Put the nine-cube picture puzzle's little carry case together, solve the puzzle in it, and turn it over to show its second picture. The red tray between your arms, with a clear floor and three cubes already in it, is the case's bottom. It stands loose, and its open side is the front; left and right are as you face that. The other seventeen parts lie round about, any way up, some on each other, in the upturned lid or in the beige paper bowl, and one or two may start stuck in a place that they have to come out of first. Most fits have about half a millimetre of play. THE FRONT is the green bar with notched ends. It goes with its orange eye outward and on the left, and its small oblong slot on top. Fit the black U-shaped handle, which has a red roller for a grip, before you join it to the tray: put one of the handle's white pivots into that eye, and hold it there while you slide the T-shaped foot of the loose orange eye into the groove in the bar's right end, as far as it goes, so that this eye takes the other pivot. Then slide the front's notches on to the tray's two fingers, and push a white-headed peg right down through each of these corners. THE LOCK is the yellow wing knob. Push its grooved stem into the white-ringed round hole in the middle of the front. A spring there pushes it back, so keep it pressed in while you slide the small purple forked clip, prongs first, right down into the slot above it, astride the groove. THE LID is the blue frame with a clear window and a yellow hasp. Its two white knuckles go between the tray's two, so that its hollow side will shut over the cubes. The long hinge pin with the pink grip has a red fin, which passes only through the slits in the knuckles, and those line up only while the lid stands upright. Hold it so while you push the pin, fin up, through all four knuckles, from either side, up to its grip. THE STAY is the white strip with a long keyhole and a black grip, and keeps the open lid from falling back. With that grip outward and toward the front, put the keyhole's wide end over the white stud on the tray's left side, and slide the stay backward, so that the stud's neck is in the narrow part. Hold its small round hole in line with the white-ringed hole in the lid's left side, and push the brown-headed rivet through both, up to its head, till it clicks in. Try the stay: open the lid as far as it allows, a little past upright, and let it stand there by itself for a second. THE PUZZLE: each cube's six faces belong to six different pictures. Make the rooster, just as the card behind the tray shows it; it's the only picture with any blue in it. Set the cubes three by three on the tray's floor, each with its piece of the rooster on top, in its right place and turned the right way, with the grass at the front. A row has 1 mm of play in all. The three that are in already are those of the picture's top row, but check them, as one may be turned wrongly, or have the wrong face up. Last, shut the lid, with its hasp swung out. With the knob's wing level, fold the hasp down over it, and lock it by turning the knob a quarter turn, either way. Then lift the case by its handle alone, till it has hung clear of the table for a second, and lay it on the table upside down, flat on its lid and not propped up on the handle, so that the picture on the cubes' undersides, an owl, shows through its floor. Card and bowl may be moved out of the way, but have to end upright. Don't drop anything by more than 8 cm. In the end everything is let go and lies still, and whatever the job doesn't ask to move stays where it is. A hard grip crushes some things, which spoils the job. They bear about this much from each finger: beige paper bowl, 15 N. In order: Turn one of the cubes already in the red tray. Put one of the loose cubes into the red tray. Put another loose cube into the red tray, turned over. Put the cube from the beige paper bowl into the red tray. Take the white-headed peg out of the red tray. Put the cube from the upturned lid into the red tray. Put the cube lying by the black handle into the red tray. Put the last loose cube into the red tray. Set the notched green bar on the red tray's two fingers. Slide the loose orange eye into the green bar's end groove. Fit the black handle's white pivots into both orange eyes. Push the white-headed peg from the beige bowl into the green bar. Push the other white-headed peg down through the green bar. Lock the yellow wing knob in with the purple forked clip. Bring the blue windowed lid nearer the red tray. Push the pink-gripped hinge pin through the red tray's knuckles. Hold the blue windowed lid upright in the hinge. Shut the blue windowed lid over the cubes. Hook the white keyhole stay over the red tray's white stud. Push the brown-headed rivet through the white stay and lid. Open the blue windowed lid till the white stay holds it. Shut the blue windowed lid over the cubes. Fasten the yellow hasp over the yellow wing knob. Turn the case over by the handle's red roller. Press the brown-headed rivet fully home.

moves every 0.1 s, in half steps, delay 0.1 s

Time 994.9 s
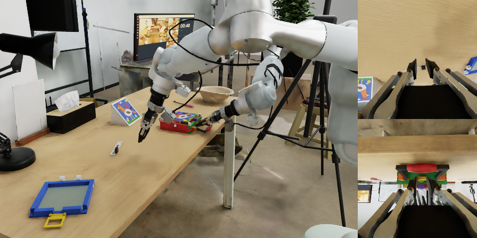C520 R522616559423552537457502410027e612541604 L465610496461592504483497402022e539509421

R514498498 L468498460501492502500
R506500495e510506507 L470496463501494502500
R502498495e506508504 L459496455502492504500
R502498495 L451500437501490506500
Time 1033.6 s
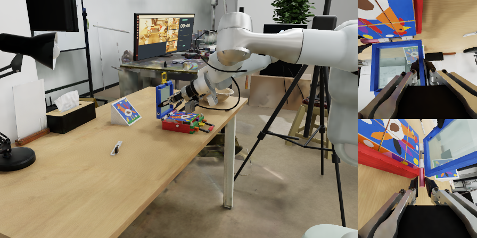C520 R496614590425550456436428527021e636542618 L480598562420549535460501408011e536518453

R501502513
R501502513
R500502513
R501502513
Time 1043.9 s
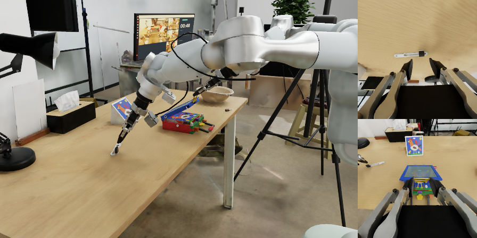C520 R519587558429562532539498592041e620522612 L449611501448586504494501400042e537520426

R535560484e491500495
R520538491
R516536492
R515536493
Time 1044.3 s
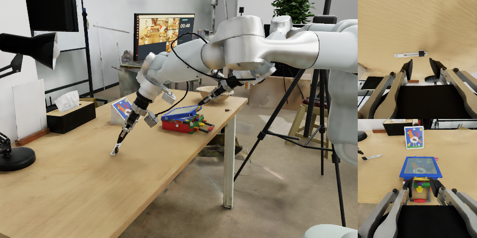C520 R523594556429562532539498592041e619523611 L448611501448586504494501400042e537520426

R518540492e488494492
R514528496e488482492
R508520498
R507522497
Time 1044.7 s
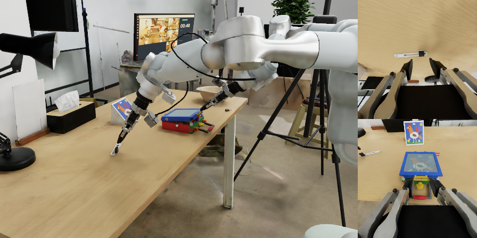C520 R525600555429563531539498592041e617522610 L448611501448586504494501400042e537520426

R507522497
R506516499e490482492
R506516499e489478490
R505516497
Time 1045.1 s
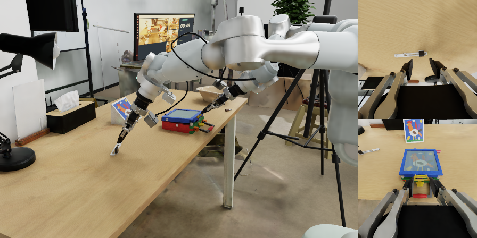C520 R526602555429563531539498592041e616522609 L448611501448586504494501400042e537520426

R505518497
R505518497
R504512500e492488493
R504508500e493486494
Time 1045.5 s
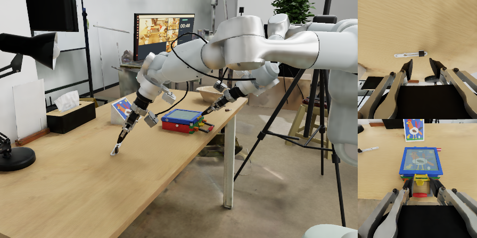C520 R527605555429563531539498592041e615521608 L448611501448586504494501400042e537520426

R502504499
hold
hold
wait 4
R502502499500500500516 L489526496500498500489
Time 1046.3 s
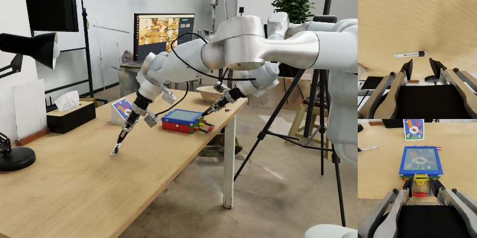C520 R527605555429563531539498592041e614519608 L448611501448586504494501400042e537521426

R502502499500500500516 L481550493500498500489
R520482491500500500512 L483552492497498499492
R538462482e501462497 L484536499
R540470510501490493500e539452522 L488514503501500502475
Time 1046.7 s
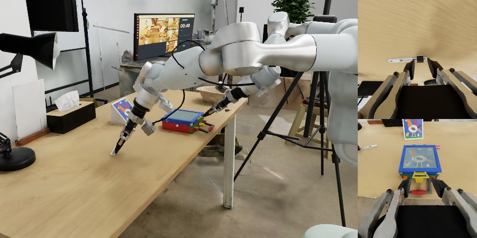C520 R531603553430564532540498592055e617517609 L445619500449586503495501400033e536524429

R534492546503482483500 L496504502500500500475
R526502556502490486500 L500500500500498500484
R522500552501488488475 L502480504502498499491
R529506557503482483475 L504462505502500499491
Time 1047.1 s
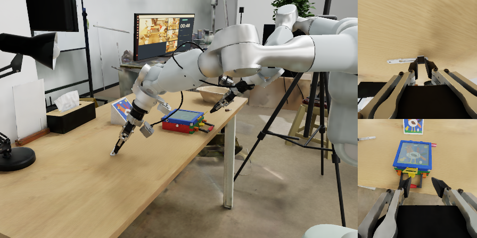C520 R537603561434571524527493596048e629510615 L445620500449586503495501400017e536524429

R524502562502488486482 L501454506503500501491
R522502558502486486495 L514468516514496496490
R526506567501484484500 L530484522522490490490
R523502564502488486500e576508522 L526486519520490491490
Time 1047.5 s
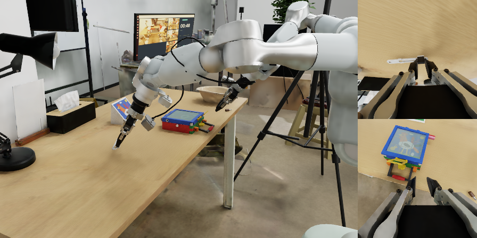C520 R544605572441579517513489598031e644508621 L448614501452587509499509400017e537522426

R522502562502486486500e572510518 L528492522517492490490
R522504562500482485500 L533496524521490488490
R519502566501486488500 L529498520519492489490e506518475
R521504565499486489500 L531500519519492489490e506520475
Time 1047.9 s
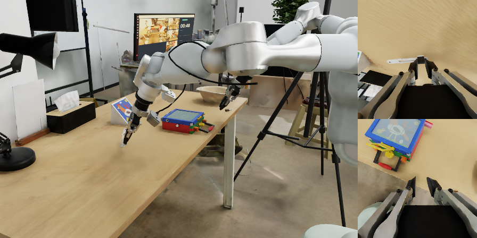C520 R549607584449585511500487599031e657508623 L453612505458589517507522403017e538523421

R528506566500482485500 L536500525522490485490
R524504566500486487500e531474497 L530500522518490487490
R521502565499484489500e515446489 L530498522518490487490
R526506572500480487500 L535500524519490485490
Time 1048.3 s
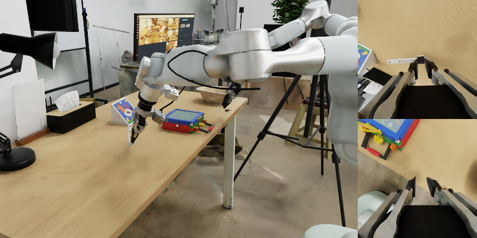C520 R555609594457590501484491598031e664504623 L459612509465590527517534408017e539526417

R524504571501486488500 L529498520516492488490
R523504569501484488500e493456485 L527498521518490487490
R527506569498480486500e487458486 L533498524518490483490
R523504569499484489500 L529500520516492486490
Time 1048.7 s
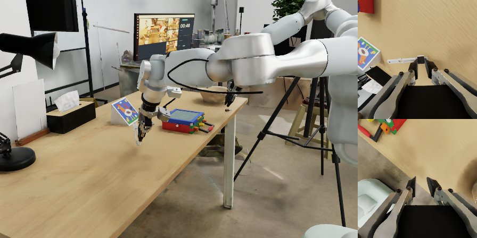C520 R561610606466594494468495595031e663495620 L466612513473589537528544414017e540528414

R521504570499484489500 L529498520516490486490
R526508567499480487500e466466483 L533500520518488481490
R522506567499484489500e458462480 L529500520515492484490
R514502544502492495500 L532500521516490482490
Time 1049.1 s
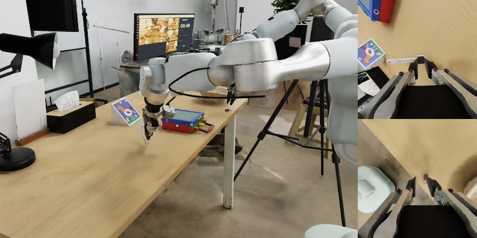C520 R566612617475596488456500590031e659490618 L471612517480587545538549422017e541531411

R502498519 L541500527520488476490
Re480476485 L546500527521488473490
Re474470481 L545502526520486471490e508532490
R503500505 L545502526519486469490e507532492
